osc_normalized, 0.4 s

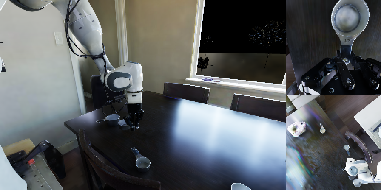R 526 34 65, -2 0 -100, 100 2 -2, 26. Camera 69 -423 478, 71 62 -33, 65 -76 -1

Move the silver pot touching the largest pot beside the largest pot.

[-0.028, 0.063, -0.033, 0.008, -0.006, 0.026, 1.00]
